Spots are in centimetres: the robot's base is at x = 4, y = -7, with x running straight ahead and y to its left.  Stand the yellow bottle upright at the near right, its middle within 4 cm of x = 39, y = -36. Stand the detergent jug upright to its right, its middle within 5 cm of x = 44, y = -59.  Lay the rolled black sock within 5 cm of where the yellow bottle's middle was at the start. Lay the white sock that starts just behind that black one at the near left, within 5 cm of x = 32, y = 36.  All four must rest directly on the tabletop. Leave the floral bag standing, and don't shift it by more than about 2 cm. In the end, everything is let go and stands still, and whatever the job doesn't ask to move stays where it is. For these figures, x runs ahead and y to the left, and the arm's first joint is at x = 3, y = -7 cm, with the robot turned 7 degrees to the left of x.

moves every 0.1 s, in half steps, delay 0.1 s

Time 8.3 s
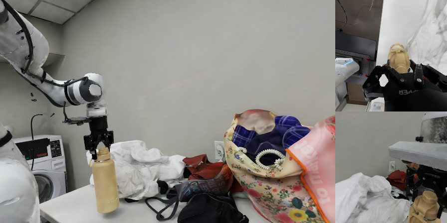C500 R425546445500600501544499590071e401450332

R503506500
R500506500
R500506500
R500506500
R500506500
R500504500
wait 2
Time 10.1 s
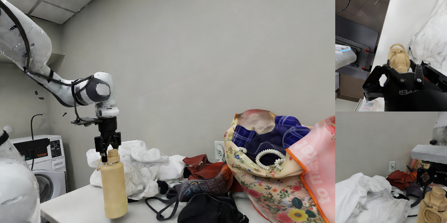C500 R438547436499600499530501595071e400450327

R559492421501476499490
R559492421501476499490
R559494421501476499490
R559494421500476497490
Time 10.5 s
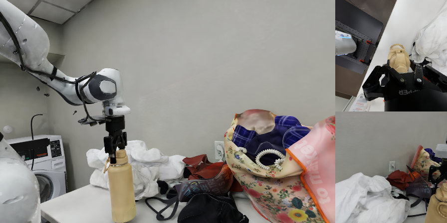C500 R449547426498600500518500598071e397451322

R559494421500476497490
R559494421500476497490
R560492422500474497490
R560492422500474497490
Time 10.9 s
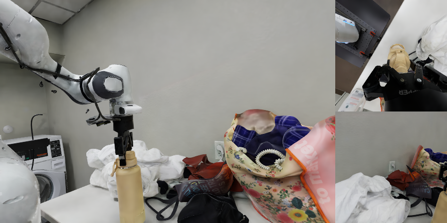C500 R459547416499600501506499600071e396452318

R562492424499474499490
R562494424499476499490
R563494425499476499490
R565494423497476497490
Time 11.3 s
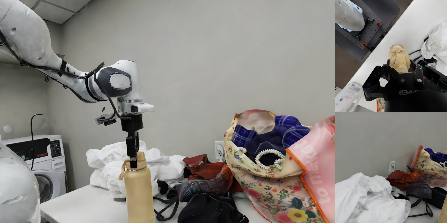C500 R469546406498600501493499600070e396452315

R565494423498476496490
R565494423500476497490
R563494425500476497490
R565494426500476497490
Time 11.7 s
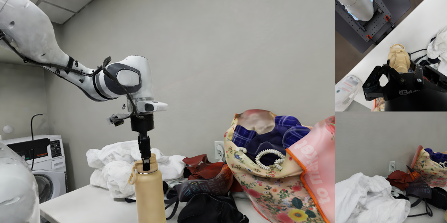C500 R479546396499600500480499598070e397453313

R566494428500476497490
R565494429500476497490
R566496431500474497490
R569496433500474497490
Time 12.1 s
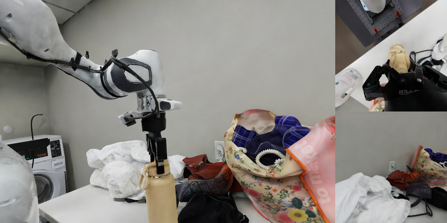C500 R489546385498600501468499595070e398452312

R572496436500474497490
R575496439498476496490
R579494440497476497490
R583494441497476497490
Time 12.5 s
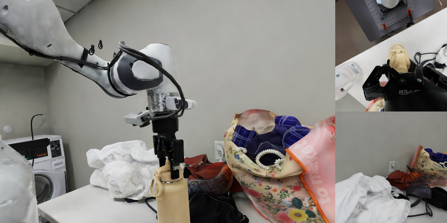C500 R498547375499600501456499590070e399452312

R585494443499474499490
R586496441500474497490
R586496441500474497490
R585496440498476496490
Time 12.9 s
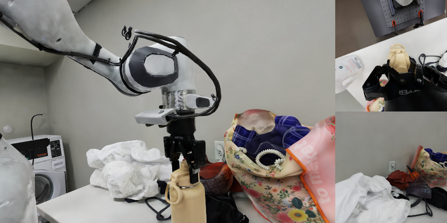C500 R507547366498600501447498584070e403451312

R585494440497476497490
R585494440497476497490
R588496440497474497490
R588496440497474497490
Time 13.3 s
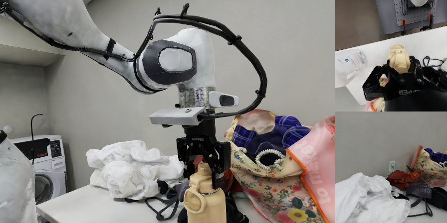C500 R518547355498600501435498576071e409450314

R585500443497476497490
R579502449497478497490
R564502462497482497490
R554508472497488497490
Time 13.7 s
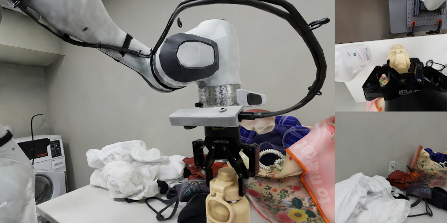C500 R528548346498600501427498568071e416449316

R546510481497494497490
R541510486
R534506491
R528508496
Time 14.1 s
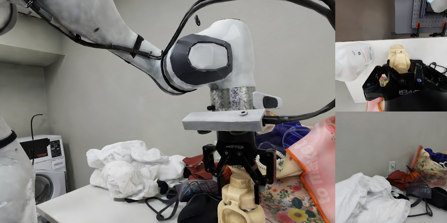C500 R532550342498600500425498566071e420448318

R523508499
R520512502
R517512505
R516512507
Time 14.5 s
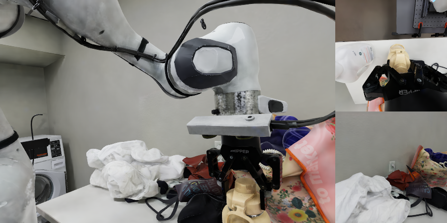C500 R534552341498600499424499566071e422448319

R513512507
R512508508501498496518
R509506508503498497518
R507506507503500497518
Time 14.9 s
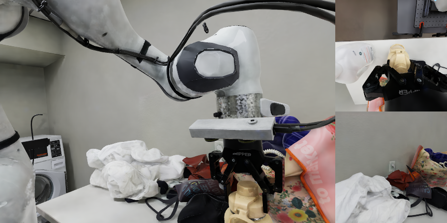C500 R535554341498600499424500565073e423448320

R506506508503500497513
R504506507
R503506508
R500506506
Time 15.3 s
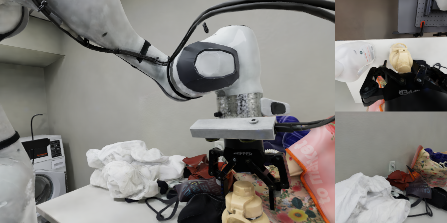C500 R536553341500600499424500565088e423448320

R500508506
R500508506
R499506504
R497504503
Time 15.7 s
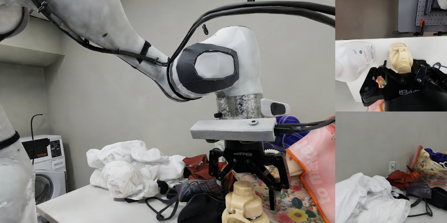C500 R536554341500600500424500565088e424448320

hold
hold
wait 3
R500464500
R500432500
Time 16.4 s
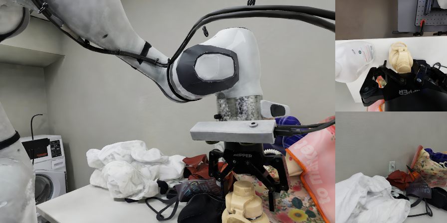C500 R536554342500600500424500565088e424448320

R496394510
R489368517
R480394544500494503500
R472432567502488504500
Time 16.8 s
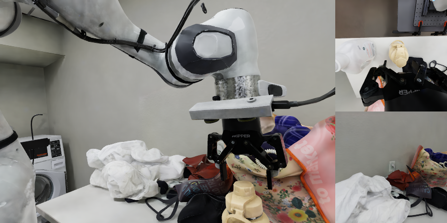C500 R536543344501600501423500564088e421448319

R467470581503484506500
R465498589504480507500
R464510590504478507500
R465518586504476507500
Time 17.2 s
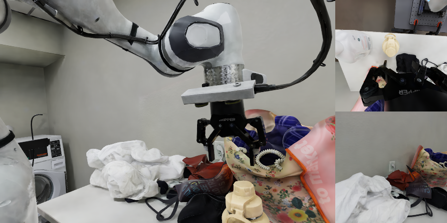C500 R533537356500600503418498557088e419448319

R467522587504474507500
R471524588504472507500
R475524587506472506500
R477526588506472506500
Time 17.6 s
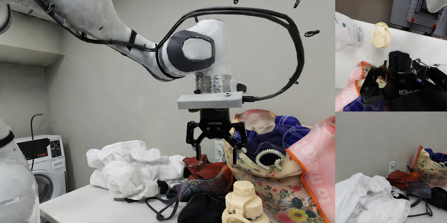C500 R528539367497600506412495547088e420448319

R477526591507472504500
R477526588506474503500
R478526590506474503474
R477526591506472503474
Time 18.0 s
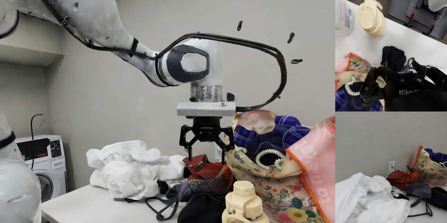C500 R524543381494599509406491533088e423448322

R478524590506472503478
R480524591506472503487
R480522594506472503500
R482520591504474504500
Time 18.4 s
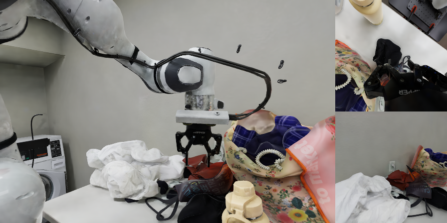C500 R519548396490599512402488518063e427448327

R484520595504472504500
R485520597506472503500
R487520595506472503500
R485522597506472503500
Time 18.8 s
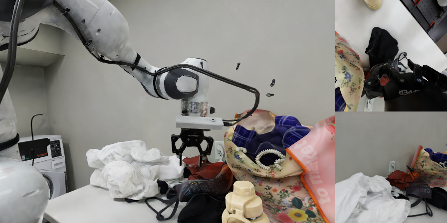C500 R515551409487598514401486503063e430448332

R485522597504472504500
R485522597504472504500
R487522598506472503500
R487522601506472503500
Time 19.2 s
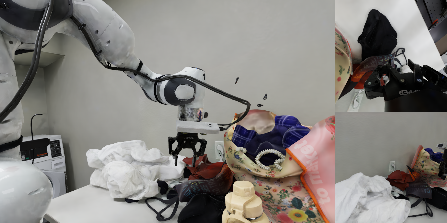C500 R511554420483597515402484491063e434449339

R485522599506472503500
R485522599506472503500
R485522602506472503500
R485522599504472501500
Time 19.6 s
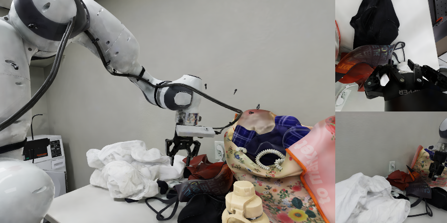C500 R507558435479596517405483475063e438451348

R484524601503472503500
R483524602504472504500
R481524601504472504500
R480524600504470504500
